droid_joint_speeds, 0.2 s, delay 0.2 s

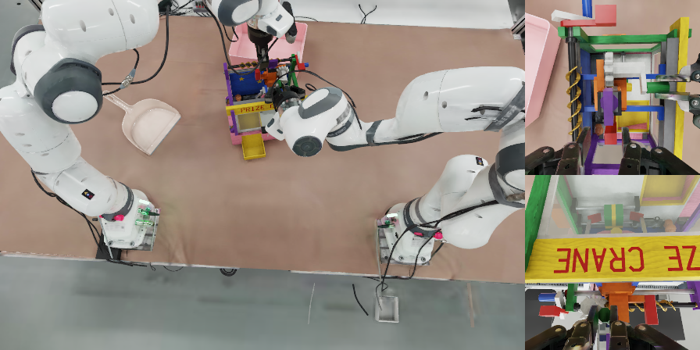R joints 77 -1 -13 -132 -89 136 -58, 377 -22 302, 85 18 -49, -22 98 -1, 14. L joints -33 17 -19 -90 6 108 26, 437 43 339, 2 -1 -100, -97 -22 -2, 33. Camera -207 10 1090, 32 1 -95, 5 -100 1

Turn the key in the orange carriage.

[0.00, 0.00, 0.00, 0.00, 0.00, 0.00, 0.00, 1.00, -0.04, 0.09, 0.01, 0.13, 0.02, -0.04, -0.02, 0.60]
